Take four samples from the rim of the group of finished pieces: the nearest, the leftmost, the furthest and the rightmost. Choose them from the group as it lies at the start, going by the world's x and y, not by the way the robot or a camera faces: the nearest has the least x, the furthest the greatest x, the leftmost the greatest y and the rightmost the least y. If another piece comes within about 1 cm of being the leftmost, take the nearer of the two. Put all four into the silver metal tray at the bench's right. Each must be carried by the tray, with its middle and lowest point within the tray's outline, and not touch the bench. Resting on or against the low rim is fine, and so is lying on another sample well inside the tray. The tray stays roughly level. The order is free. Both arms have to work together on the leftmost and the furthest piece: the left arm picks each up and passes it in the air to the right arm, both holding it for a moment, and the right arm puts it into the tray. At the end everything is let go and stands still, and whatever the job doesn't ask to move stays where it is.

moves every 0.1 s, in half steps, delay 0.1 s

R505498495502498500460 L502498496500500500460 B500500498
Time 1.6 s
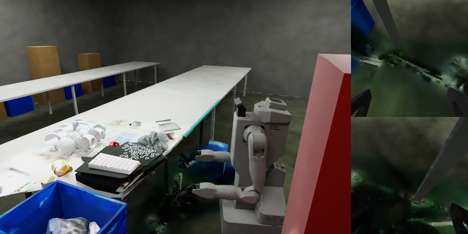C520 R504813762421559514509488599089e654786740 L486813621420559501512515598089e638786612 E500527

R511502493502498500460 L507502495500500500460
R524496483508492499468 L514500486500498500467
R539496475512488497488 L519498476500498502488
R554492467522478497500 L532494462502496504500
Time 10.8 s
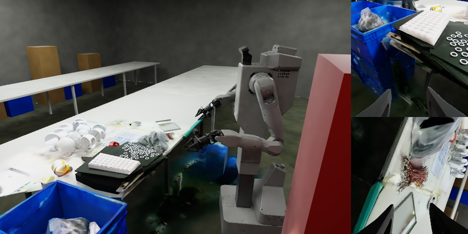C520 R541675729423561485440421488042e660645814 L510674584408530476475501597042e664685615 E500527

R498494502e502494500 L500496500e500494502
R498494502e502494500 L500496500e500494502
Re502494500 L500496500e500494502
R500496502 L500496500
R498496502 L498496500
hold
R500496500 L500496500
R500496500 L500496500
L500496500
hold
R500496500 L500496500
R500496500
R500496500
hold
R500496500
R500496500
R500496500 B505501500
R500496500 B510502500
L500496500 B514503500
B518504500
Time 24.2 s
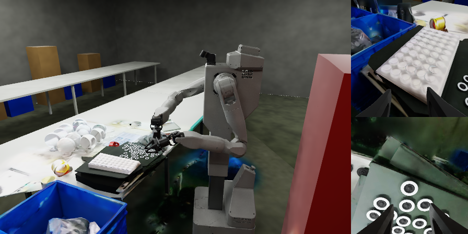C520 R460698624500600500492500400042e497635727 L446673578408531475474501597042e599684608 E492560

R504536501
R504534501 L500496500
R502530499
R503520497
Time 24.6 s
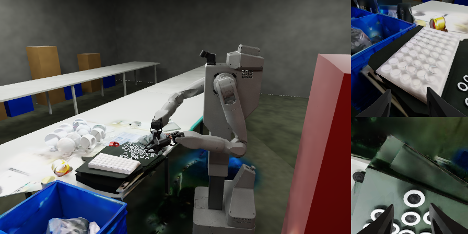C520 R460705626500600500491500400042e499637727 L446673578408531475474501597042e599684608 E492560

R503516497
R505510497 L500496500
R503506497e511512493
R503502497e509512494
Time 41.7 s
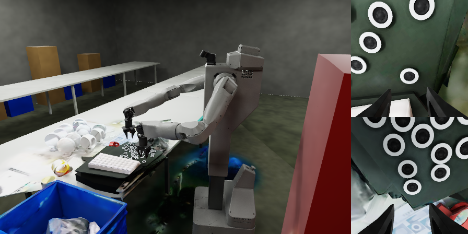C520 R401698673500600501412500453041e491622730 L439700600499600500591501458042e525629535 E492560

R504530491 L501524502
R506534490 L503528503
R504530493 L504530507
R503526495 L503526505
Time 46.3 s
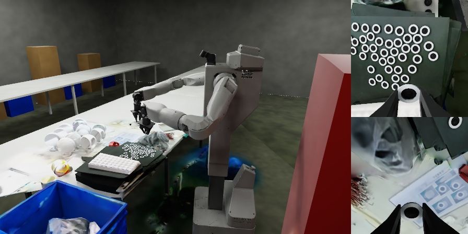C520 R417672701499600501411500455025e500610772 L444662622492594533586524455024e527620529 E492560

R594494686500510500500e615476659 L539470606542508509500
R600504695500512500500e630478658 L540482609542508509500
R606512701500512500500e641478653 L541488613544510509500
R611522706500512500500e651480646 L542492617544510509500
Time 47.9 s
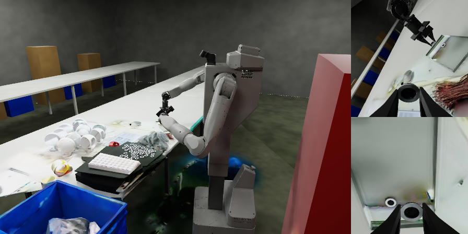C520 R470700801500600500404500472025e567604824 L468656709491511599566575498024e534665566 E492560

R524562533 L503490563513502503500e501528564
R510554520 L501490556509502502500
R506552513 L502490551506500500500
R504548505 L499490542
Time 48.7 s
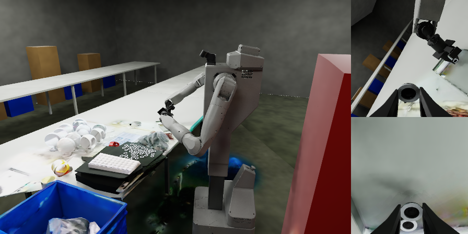C520 R475721809500600500404500472025e568610823 L469656728492501600565576504024e532673584 E492560

R498508499 L496492509
L497492503
Re503506497 L496494501
Re504506499 L496494501
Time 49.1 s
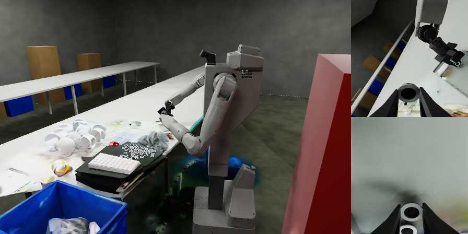C520 R475722809500600500404500472025e567611822 L469655730493501600564576504024e532673586 E492560

R503502497 L496494501
R506504498 L496494499
L498494499
R498496499 L498494501
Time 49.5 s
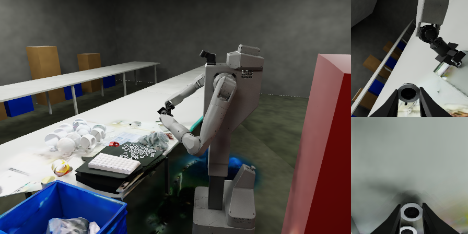C520 R475723809500600499404500472025e568612822 L469655730492501600564577504024e532673586 E492560

R498496499 L498496501
R500496500 L500496500
R500496500 L500496500
R500496500
R500496500
R500496500
R500496500500502500518
R500496500500502500518
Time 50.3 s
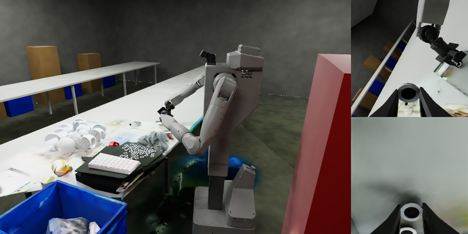C520 R475723809500600499404500472028e568612822 L469655730492501600564577505024e532673586 E492560

R502496499500500500511
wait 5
R500490500
R500482500
R498460501
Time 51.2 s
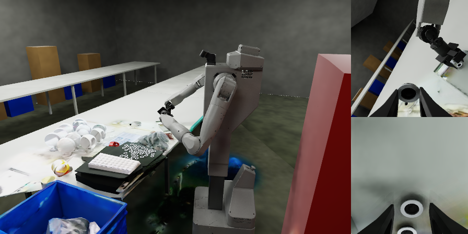C520 R475723809500600499404500472041e568612822 L469655730492501600564577505024e532673586 E492560

R496442501
R492410502493506498500
R491390498486510495500
R489378491477512490500
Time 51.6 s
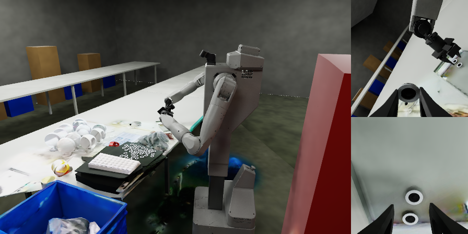C520 R476712807504600496404503474041e570608824 L469655730492501600564577505024e532673586 E492560

R491378484469514484500
R487390476464518481500
R485400475461522479500
R483416469461522478500
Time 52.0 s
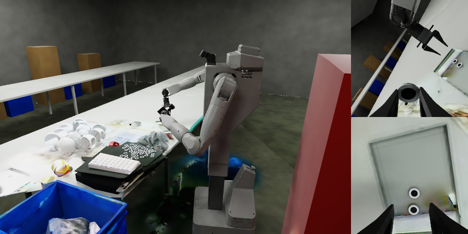C520 R475689802516594471402511484041e570603825 L469655730492501600564577505024e532673586 E492560

R484426463459522478500
R480438449459520478500
R481442447458520476500
R480450441458520476500
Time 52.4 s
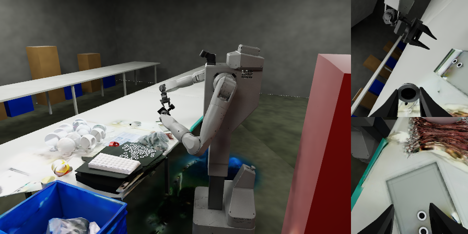C520 R473674794524578441403526495041e566604824 L469655730492501600564577505024e532673586 E492560

R480456441458522476500
R483462436458522476500
R486468433460520474500
R488470426460520474500
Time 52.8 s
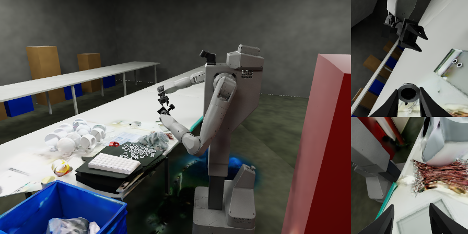C520 R470665782523551417409542500041e562607822 L469655730492501600564577505024e532673586 E492560

R489472420458520476500
R492474417461518478500
R497478412463516477500
R499482413470514481500
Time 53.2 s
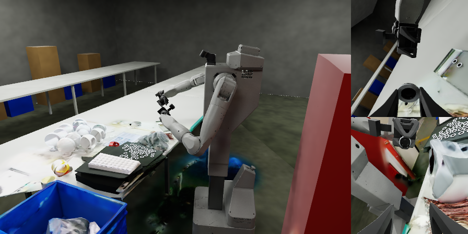C520 R467659766516521403418557499041e561612820 L469655730492501600564577505024e532673586 E492560

R502488417475510484500
R505490428483506490500
R505494434488504493500
R506494445493502496500
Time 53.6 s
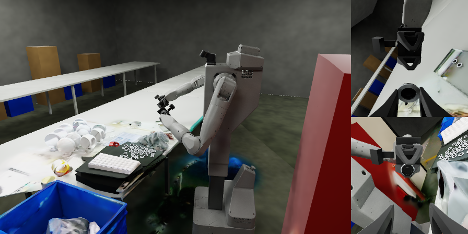C520 R467657751509504401423564495041e562616819 L469655730492501600564577505024e532673586 E492560

R503494451
R502494462 L500496500
R502492470
R501494479
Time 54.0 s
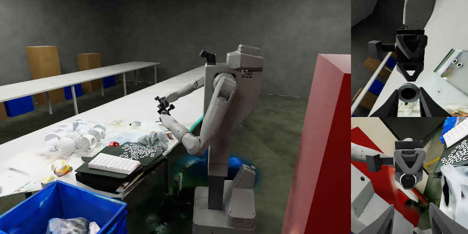C520 R468657742509502400424565494041e562617819 L469655730492501600564577505024e532673586 E492560

R501494487
R500496492
R499494496
R499494498
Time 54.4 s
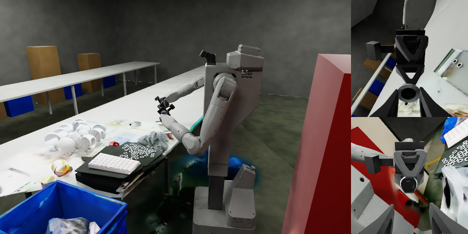C520 R468657740509502400424565494041e562617819 L469655730492501600564577505024e532673586 E492560

R499494496
R499494498
R499496498
hold
R499496498
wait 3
R500496500
hold
R500496500
hold
R499494498
R500494494
R500490485
R501488479
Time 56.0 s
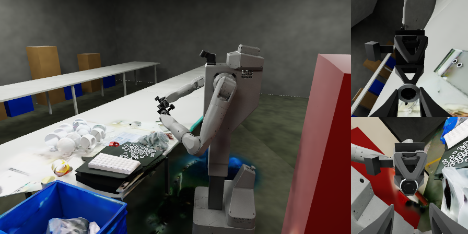C520 R468657739509502400424565494041e562617819 L469655730492501600564577505024e532673586 E492560

R503488472 L500496500
R502490468
R502492470
R503494472
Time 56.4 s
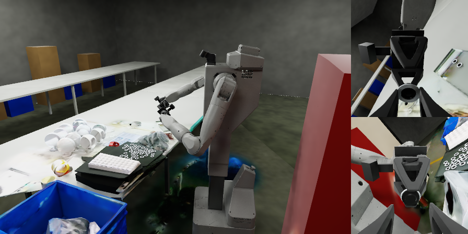C520 R468656734509502400424565495041e561618818 L469655730492501600564577505024e532673586 E492560

R504496478
R504496482
R501496489
R500496494
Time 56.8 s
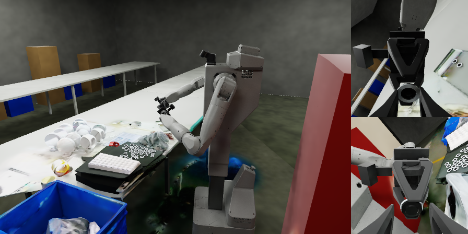C520 R469655729509502400424565494041e561618818 L469655730492501600564577505024e532673586 E492560

R501498498
hold
hold
hold
hold
R500496500
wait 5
R500496500
hold
R500496500500500500477
R500496500500500500477
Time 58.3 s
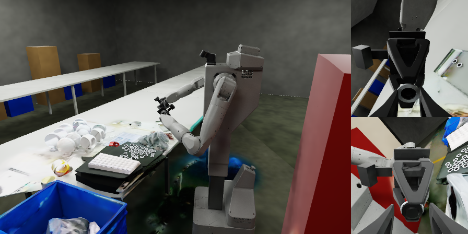C520 R469655729509502400424565494036e560619818 L469655730492501600564577505024e532673586 E492560

R500496500500500500489
R500496500500500500495
R500496500500500500495
R500496500500500500495
R500496500500500500505
R500496500
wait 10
R500496500
L500496500500500500518
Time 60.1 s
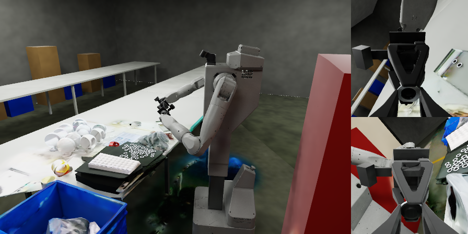C520 R469655729509502400424565494024e560619818 L469655730492501600564577505024e532673586 E492560

L500496500500500500518
L500496500501500502512
hold
L500496500
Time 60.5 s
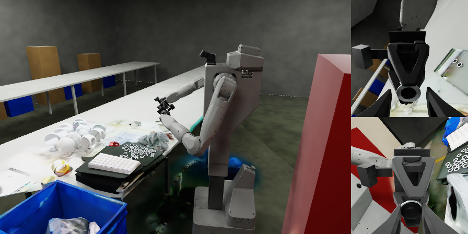C520 R469655729509502400424565494024e560619818 L469655730492501600564577505041e532673586 E492560

L500496500
L500496500
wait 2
R500496506 L500496494
R499496511 L501496487
R498496523 L500498471
R495498536 L501498456498500499500
R495502557508496506500 L489500428491500498500
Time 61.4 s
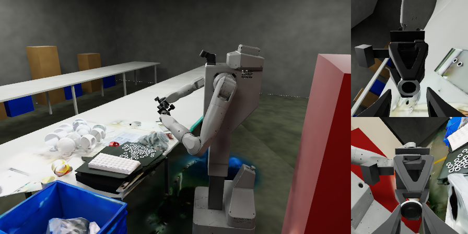C520 R469655730510500400424565493024e561618818 L469655727492501600563577505041e532672583 E492560

R496504578515494510500 L482502410487502499500
R496506592525490516500 L461502388478502502500
R498508598532488520500 L448502377472504503500
R499512594537484523500 L430496374464504506500
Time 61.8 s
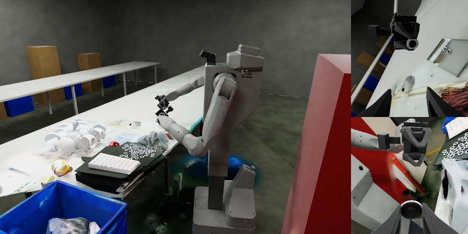C520 R469658745516514402420560495024e561615819 L465657710494512599564576494041e531665569 E492560

R505516586540482524500 L418492375458504505500
R508520576540482524500 L414490380452504505500
R511520570540480524500 L408488382448504506500
R512520565540480524500 L409488392448506506500
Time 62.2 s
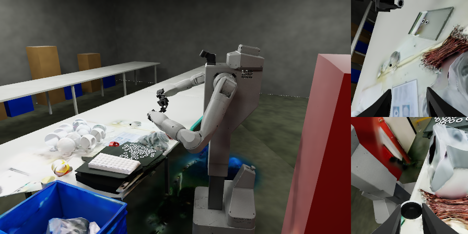C520 R470663762524544414411546499024e561610821 L451658686499543590561572467041e523651556 E492560

R506506536523488515500 L439484436470502504500
R509508535523488515500 L441488437468502505500
R509510525516492512500 L470502456475504501500e478478504
R511514534523488515500 L446498440466504503500e467470509
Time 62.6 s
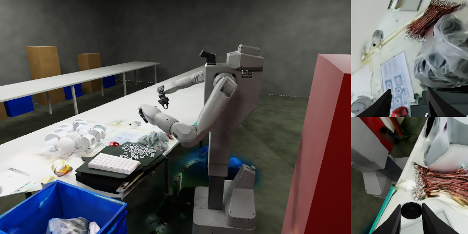C520 R472667771526563427407536498024e563606823 L439657671500565576558562447041e514640553 E492560

R515522548534482520500 L429494422457506503500
R509512533525488514500 L444488447470504504500
R510510530521488515500 L438482446471504506500
R516528543533482522500 L431500421455508504500
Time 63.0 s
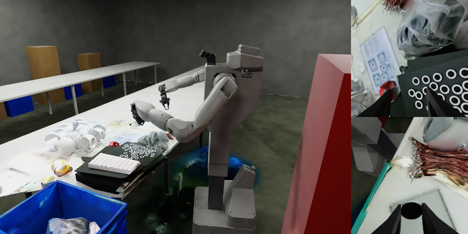C520 R474672778524578442404526494024e566603824 L428658657501582557556547432041e507634555 E492560

R523538556542478524500 L409518402447506504500
R523540554539480523500 L404510404452506507500
R520548553539480523500 L410522412458506505500
R522556550537480523500 L420540418462506504500e458456528
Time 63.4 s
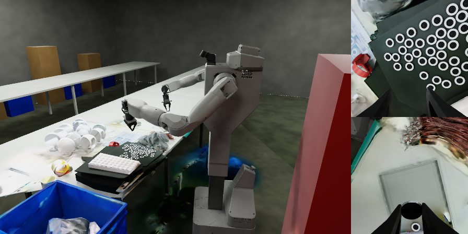C520 R476680788515594470402511486024e571601826 L412663637500597525551522417041e498627559 E492560

R522564544532482518500 L436562432469504500500e469466523
R527572540528484513500 L444566438473504501500
R520570530522488511500 L456560460484502502500
R516566521514492507500 L474564480492502500500
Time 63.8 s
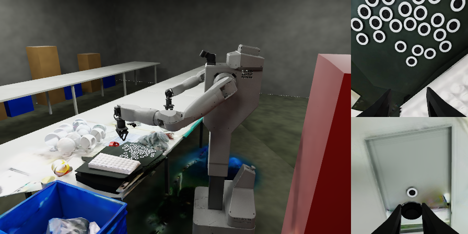C520 R479694797503600494403502475024e576601826 L399678622500600503549503413041e493623565 E492560

R510558514509496504500 L490566494
R506554507 L498564501e498508515
R502546501 L504558501e499506511
R501542498 L502544499
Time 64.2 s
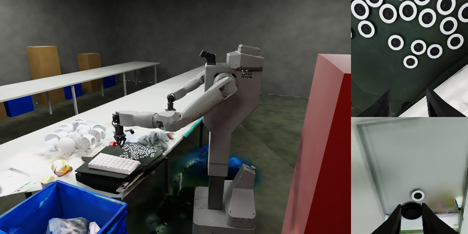C520 R481705801500600499404500473024e577603826 L397691620500600501548501412041e492625568 E492560

R501532498 L499528502
R502526499 L499522504
R502518499 L501516504
R500512500 L501510504
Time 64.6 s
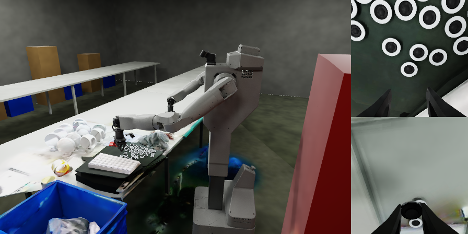C520 R481711800500600499404500473024e575606825 L396696620499600501548501412041e492627570 E492560

R499504498 L503506503
L503502503
hold
hold
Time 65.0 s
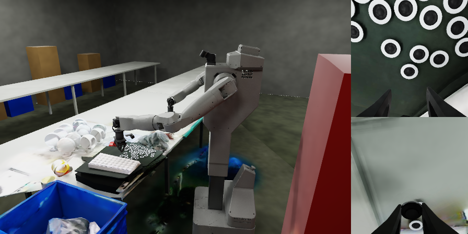C520 R481712800501600499404500473024e574606825 L396697620500600501548501412041e492627570 E492560

R502502499 L502502501
R502506499 L502506501
R502514499 L502516501
R502518499 L502522501
R502524499 L504528501
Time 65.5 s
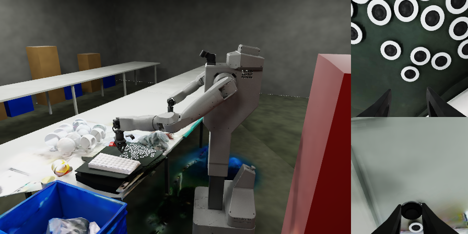C520 R481714801500600500404500473024e574607825 L396700620499600501548501412041e492628571 E492560

R502526499 L504532501
R502526499 L502530499
R501522498 L502526499
R501518498 L501518502
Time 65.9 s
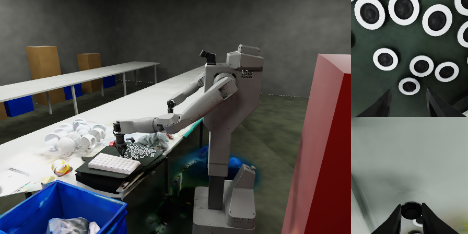C520 R481719801500600500404500473024e572609824 L396706620500600501548501412041e492630573 E492560

R501514498 L501514502
R502508499 L500508500
R502504501 L502504499
hold
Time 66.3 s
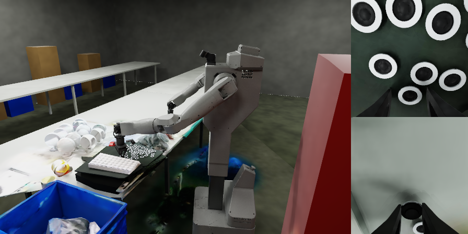C520 R482722800501600499404500473024e571610823 L396709621500600501548501412041e492631574 E492560

hold
hold
hold
R500498500500500500518 L500500500498500501477
R500498500500500500518 L500500500498500501477
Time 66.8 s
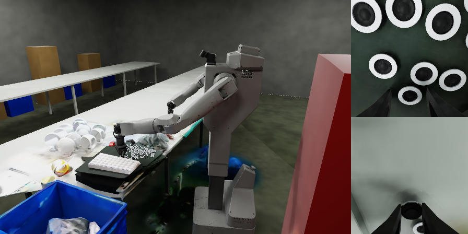C520 R482722801501600499404500473027e571610823 L397709620500600500548501412036e492631574 E492560

R500498500500500500512 L501498502500500500488
L500498506502500501494
L499498504502500501494
L501498504502500499494
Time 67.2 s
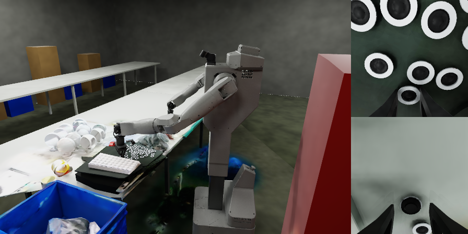C520 R481722800501600499404500473041e571610823 L397709620500600500548500412025e492631574 E492560

L501498502500498500504
hold
R500496500
R500490500
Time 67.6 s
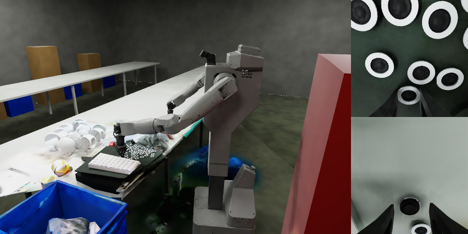C520 R481722800501600499404500473041e571610823 L397709620499600500548501412025e492631574 E492560

R500486500 L499496498
R498472501 L497488497
R498460501 L495482495
R498438501498502501500 L492464494
R495420505496504499500 L490448494
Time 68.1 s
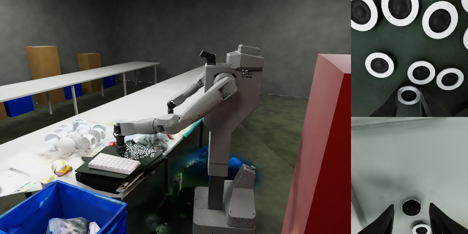C520 R482720799502600499404502472041e572609824 L397709620500600500548500412025e492631573 E492560

R490402503488508495500 L493420496502500501500
R489394499483510492500 L494398500
R488394493476514488500 L500376500509498502500
R489398490469516484500 L506366509515496502500
